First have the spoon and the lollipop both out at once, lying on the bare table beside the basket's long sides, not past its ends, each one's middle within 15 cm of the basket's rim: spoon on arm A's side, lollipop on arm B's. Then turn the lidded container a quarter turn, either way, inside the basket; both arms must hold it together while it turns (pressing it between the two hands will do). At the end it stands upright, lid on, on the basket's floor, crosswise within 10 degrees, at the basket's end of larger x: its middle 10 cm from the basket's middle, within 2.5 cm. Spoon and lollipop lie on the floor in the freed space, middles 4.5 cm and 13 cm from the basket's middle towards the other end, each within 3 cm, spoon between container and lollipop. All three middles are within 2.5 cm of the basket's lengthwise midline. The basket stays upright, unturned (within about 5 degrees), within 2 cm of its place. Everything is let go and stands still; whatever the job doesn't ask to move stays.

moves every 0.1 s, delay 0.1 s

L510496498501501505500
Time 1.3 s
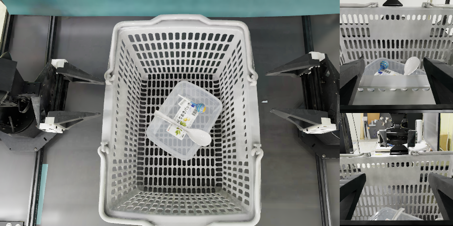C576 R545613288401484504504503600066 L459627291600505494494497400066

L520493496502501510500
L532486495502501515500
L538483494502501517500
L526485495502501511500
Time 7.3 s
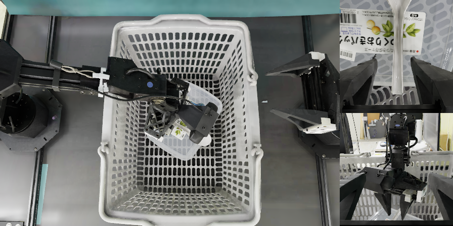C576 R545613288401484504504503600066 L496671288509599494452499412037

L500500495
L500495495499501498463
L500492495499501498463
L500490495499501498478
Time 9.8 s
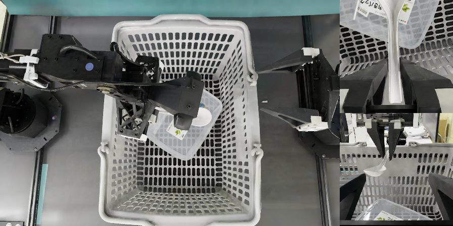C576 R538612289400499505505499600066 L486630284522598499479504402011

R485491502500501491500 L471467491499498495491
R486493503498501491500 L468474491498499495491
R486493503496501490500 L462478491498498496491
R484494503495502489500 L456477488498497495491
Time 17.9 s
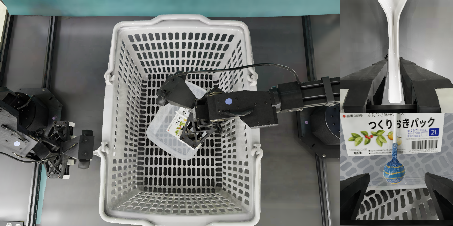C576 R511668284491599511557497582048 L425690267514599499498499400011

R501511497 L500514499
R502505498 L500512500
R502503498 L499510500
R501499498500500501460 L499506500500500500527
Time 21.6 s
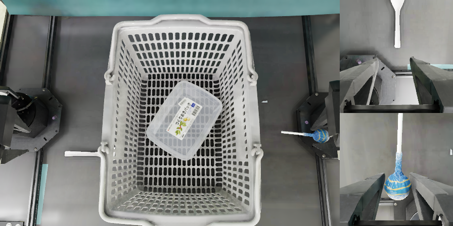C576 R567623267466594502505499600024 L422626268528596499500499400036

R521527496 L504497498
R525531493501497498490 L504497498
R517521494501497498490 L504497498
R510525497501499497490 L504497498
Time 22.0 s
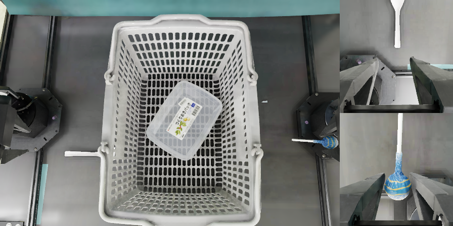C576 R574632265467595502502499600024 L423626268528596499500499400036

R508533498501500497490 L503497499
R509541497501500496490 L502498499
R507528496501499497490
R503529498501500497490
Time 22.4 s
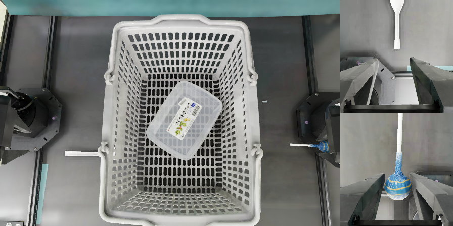C576 R577643264471596503503498600024 L423626268529596499500499400036

R501535499500500496490
R500542499500500496490
R499529500501500497490
R499530500501500497490
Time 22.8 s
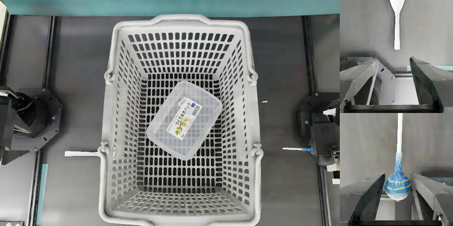C576 R577654264474597502503499600024 L423626268529596499500499400036

R499536501501500496490
R498542501501500496490
R499529501501500497490
R499530501501499497490
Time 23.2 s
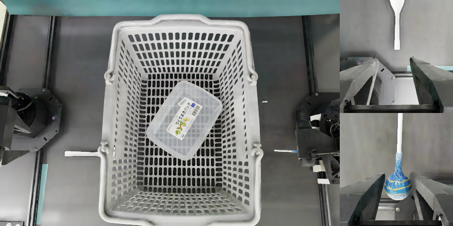C576 R576664264477597502503498600024 L423626268529596499500499400036

R499536501501500496490
R498540501501500496490
R499529501500500497490
R500525501
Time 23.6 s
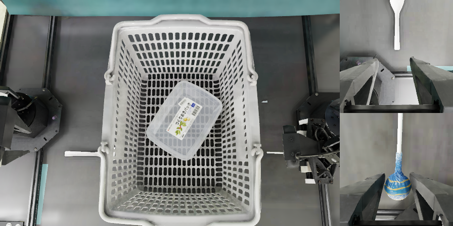C576 R576677263481598502502498600024 L423626267529596499500499400036

R500523501501500497490
R501522501501500497490
R501519502
R501515502
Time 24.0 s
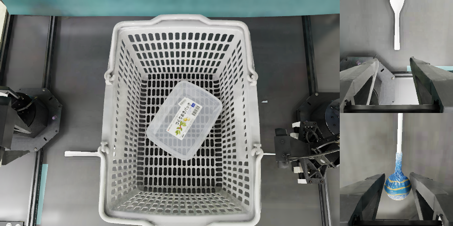C576 R575683263483598502503498600024 L423626267529596499500499400036

R501513502500500498490
R501511502
R501511502
R501510501
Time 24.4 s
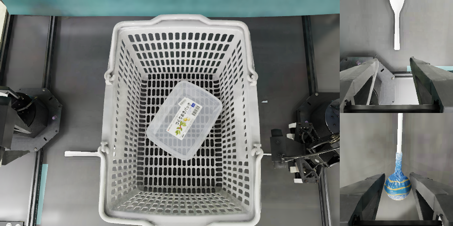C576 R575687263484599502503499600024 L423626267529596499500499400036

R501511502
R501507502
R502505502
R502503502
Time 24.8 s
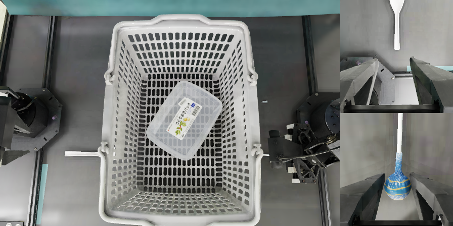C576 R575689263484599501502499600023 L423626267529596499500499400036

R502502502
R502502502
R502502502
R501502502
R502502502
R502502502
R502502502
R502502502
R502502502
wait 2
R501506502
R501511501
R501514502
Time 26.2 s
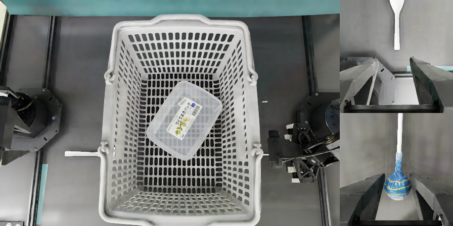C576 R575691263484599502502498600023 L423626267529596499500499400036

R501514502
R502512502
R501509501
R501505501501500499524
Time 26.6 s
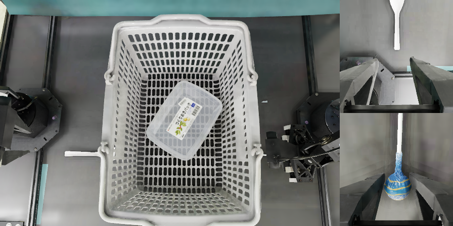C576 R576695264484599502501498600023 L423626267529596499500499400036

R501502501501500499524
R501501501500500499519
hold
hold
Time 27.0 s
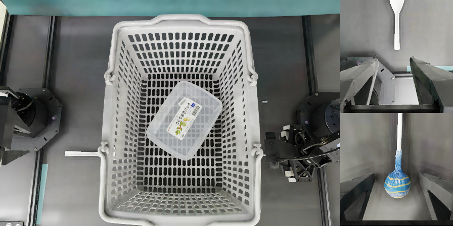C576 R576695264485599502501498600046 L423626267529596499500499400036

hold
hold
R500485500500501501500
R501470500
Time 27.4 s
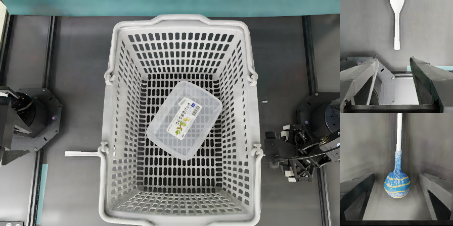C576 R576695264485599503502498600046 L423626267529596499500499400036

R500474499
R499470497499500502500
R499464496499500503500
R499456496500499503500
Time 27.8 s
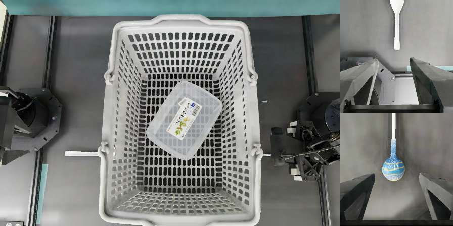C576 R577686265485599503504497600046 L423626267529596499500499400036

R498468496
R498468497499500502500
R499462497499500503500
R499455497499500503500
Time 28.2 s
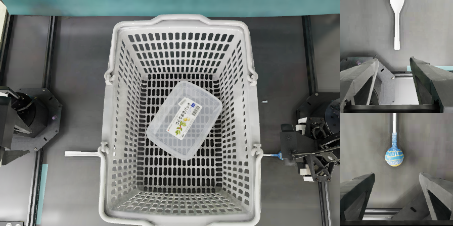C576 R577673265483598503504497600046 L423626267529596499500499400036

R499467496
R499467497500500503500
R499462497500500503500
R499455497499500503500
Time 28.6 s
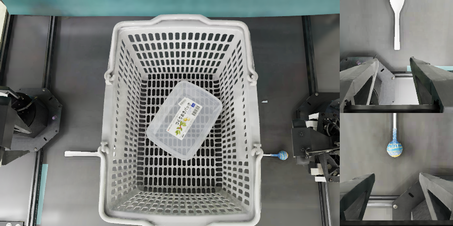C576 R578662265481598504504497600046 L423626267529596499500499400036

R499467497
R498467498499501503500
R498461498499501503500
R498454497499501503500
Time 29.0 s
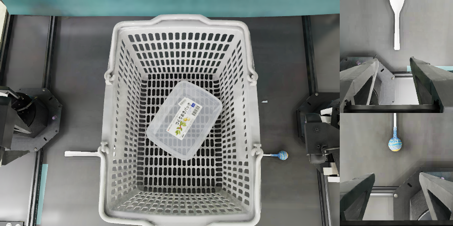C576 R578652265479598503505498600046 L423626267529596499500499400036

R498466498
R494468499500500503500 L509499505499502500465
R490462499500501503500 L518498510499504501465
R487456500500501503500 L525497515498503501478
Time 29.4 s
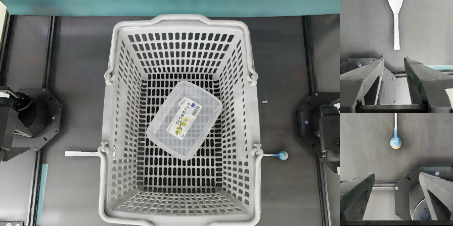C576 R577638265477597503505498600046 L426626269528596497495499400003

R490468500 L518497510
R485473502501503502460 L522495511497503501500
R478472503502505501460 L529494513496506501500
R472468505502506501469 L537493520495505502500
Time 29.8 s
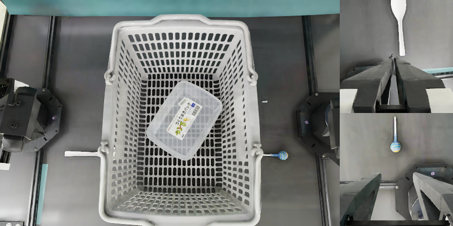C576 R572628265476597505508497600012 L434625273525597493489496401000

R478475504502505500489 L528494515496502501500
R474481504503506499500 L527494514496503501500
R468484505504508498500 L530493513495506501500
R462485508505511498500 L536493519495506501500
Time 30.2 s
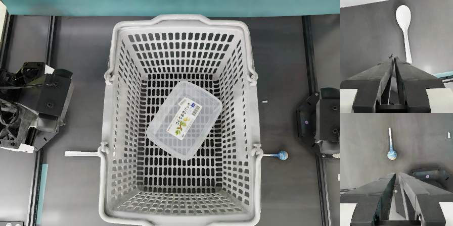C576 R564623267478597509514494599000 L443624278522597489484492402000

R472488506504508499500 L527494515496504501500
R471492506504507499500 L526494514496504501500
R466495506504508499500 L530493514495506501500
R460496508505510498500 L535493519495507501500
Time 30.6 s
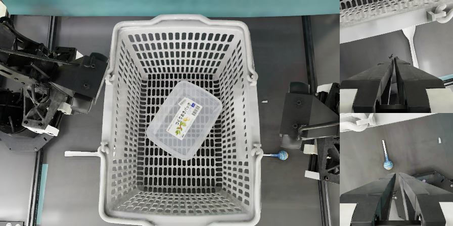C576 R554621269483597517524487596000 L454624284518597483478487403000

R470496506503508499500 L525494515496505501500
R472500505504508499500 L525498514495505501500
R469504506505510499500 L529501515495508501500
R464508507505512498500 L534503519494508502500
